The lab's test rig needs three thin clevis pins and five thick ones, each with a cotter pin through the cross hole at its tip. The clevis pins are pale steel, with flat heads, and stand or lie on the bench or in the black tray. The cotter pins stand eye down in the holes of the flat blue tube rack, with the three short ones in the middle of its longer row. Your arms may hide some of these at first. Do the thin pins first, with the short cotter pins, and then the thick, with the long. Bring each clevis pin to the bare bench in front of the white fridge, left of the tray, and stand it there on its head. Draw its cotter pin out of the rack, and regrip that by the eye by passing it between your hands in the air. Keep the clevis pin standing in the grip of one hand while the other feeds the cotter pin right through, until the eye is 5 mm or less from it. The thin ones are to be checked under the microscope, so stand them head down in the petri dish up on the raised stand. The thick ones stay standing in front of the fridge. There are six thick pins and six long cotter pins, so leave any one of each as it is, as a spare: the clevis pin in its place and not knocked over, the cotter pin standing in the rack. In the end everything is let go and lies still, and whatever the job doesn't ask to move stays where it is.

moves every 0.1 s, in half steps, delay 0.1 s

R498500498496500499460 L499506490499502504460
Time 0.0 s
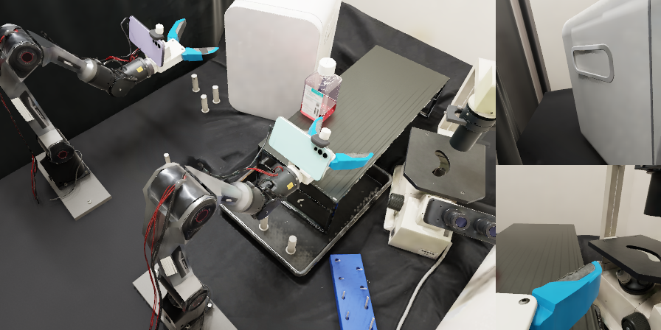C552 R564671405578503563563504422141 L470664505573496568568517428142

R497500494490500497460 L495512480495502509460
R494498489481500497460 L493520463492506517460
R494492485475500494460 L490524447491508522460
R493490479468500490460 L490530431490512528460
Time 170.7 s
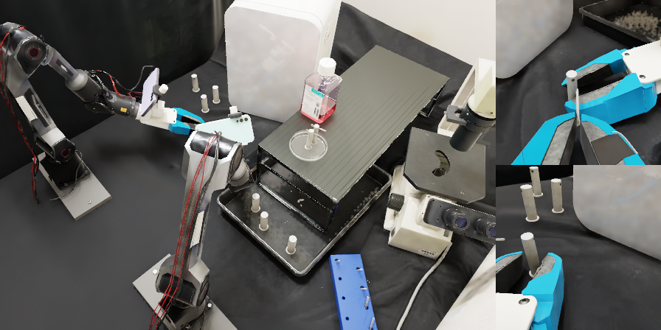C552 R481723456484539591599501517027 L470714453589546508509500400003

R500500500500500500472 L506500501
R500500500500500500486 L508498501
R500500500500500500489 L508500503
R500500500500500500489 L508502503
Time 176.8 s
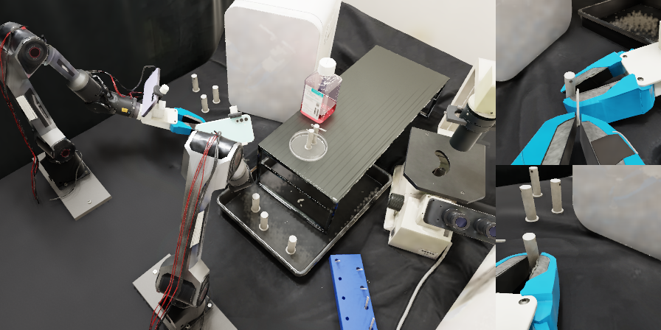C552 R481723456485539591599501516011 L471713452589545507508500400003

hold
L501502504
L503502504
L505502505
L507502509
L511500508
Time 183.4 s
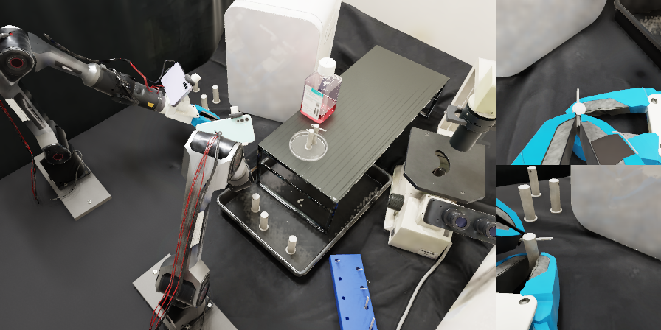C552 R482723456485539591599501516011 L482713455576562520534489406006

L500502500500500502508
L498500500
hold
hold
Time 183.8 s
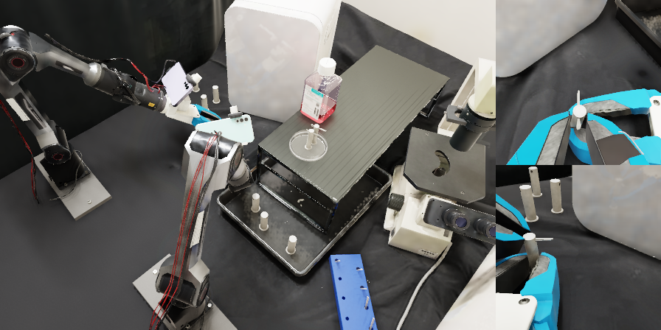C552 R482723456485539591599501516011 L482713456575563520534490406014

L489494495
L478488491
L464480487
L453476483
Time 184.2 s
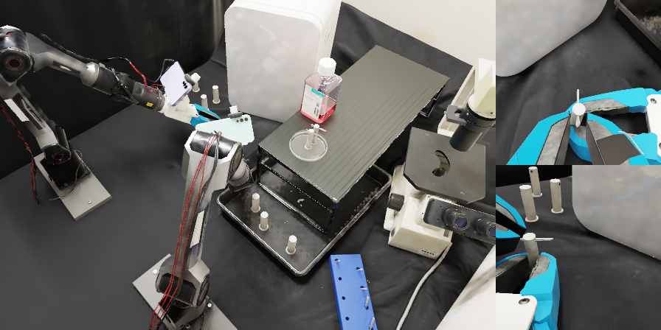C552 R481723456485539591599501516011 L480711454576562520533490406014

L455478484
L460480490
L473490496
L482498501
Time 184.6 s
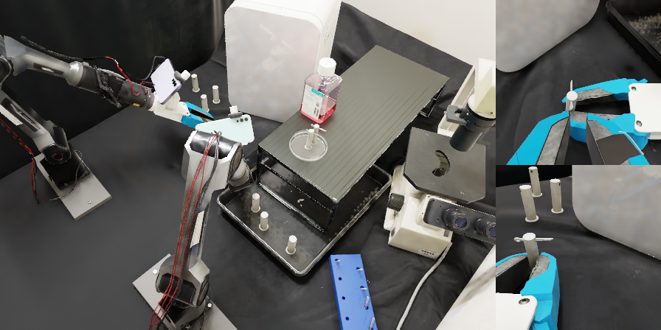C552 R481723456485539591599501516011 L475707452576562519532490406014

L488504502
L490504503
L490504503
L490502503
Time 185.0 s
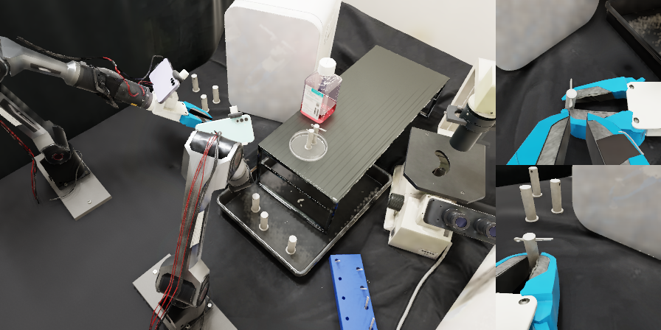C552 R481723456485539591599501516011 L475707451576562519532489406014

L492502503
L494502503
hold
hold
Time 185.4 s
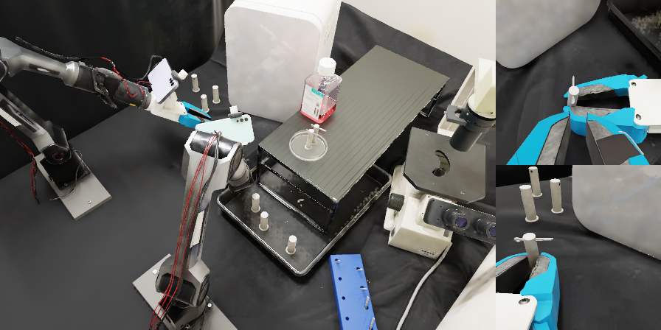C552 R481723456485539591599501516011 L474707452576562520533490406014

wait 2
R500500500500500500514
R500500500500500500509
R500500500500500500505
hold
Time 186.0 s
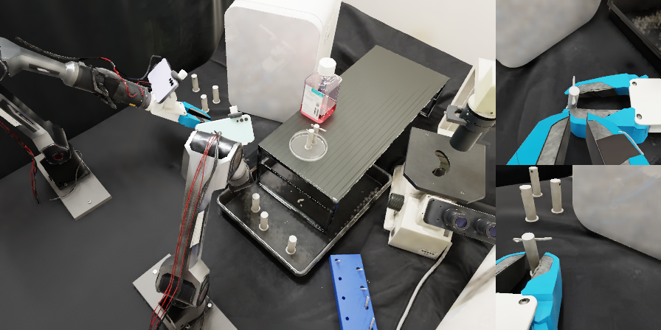C552 R481723456485539591599501516020 L474707452576562520533490406014

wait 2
R500490500506500501500
R500482500510500503500
R498476500514500502500
R504474499514502502500
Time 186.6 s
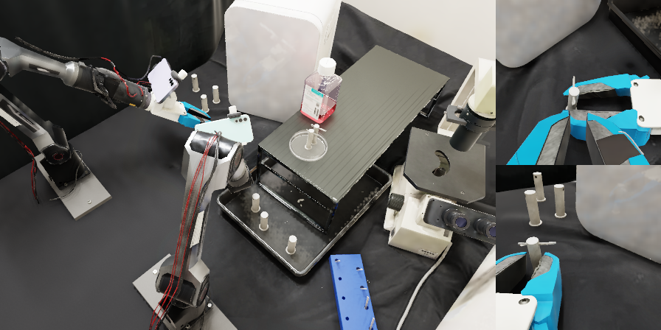C552 R480720457483534592598501518019 L474707452576562520533490406014

R508484499510502503500
R510492501506502501500
R512500500
R510504499
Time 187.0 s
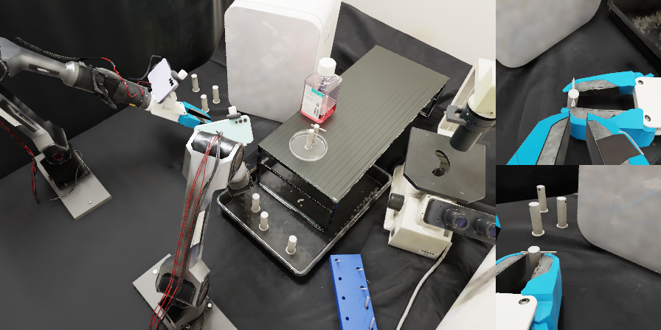C552 R480718457482530594598501518019 L474707452576562520533490406014

R508504499
R508502499
R506502499
R506502499
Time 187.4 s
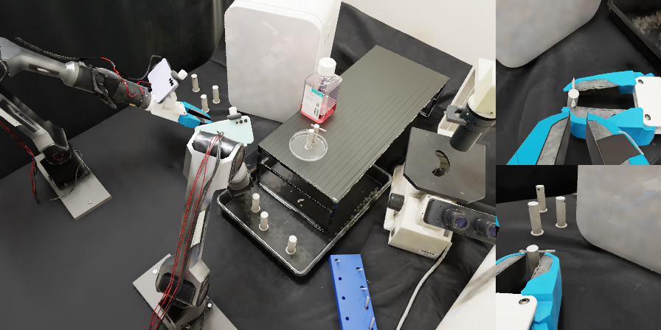C552 R480718457483530594598501518019 L474707452576562520533490406014

R504502499
hold
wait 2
R500500500500502500480 L492500511502500500525
R500500500500500500480 L483502523502500498525
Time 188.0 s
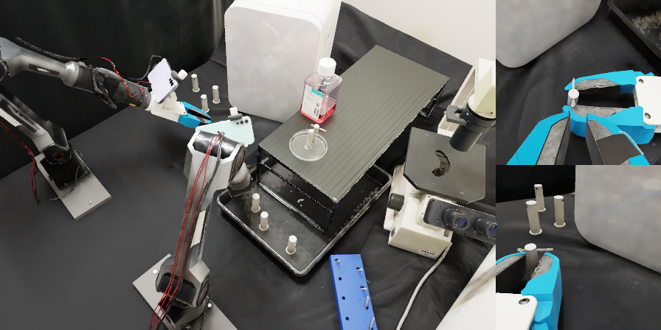C552 R481719457484530594599501517011 L473707453576562520534490406026

R500500500500500500489 L470502541505500495512
R498500500498500500489 L464500548507502493500
R498488500498502500489 L462498556511502490500
R498478500500504500490 L464496560510500488500
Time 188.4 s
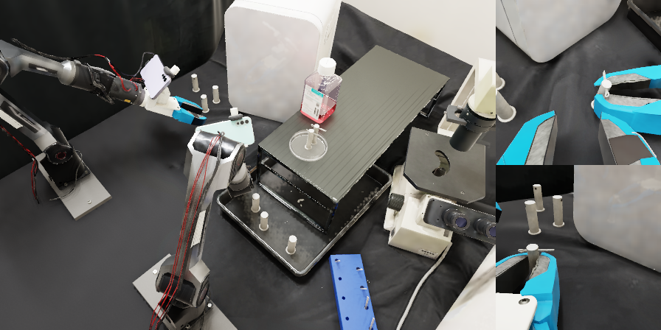C552 R481719457484530594599501517011 L466708463576560525537492407038

R500472500 L469496553510500488500
R500448498502510502490 L474502554510500488500
R500424498502512502490 L474508558512498488500
R500432500502512502490 L484506543511500490500
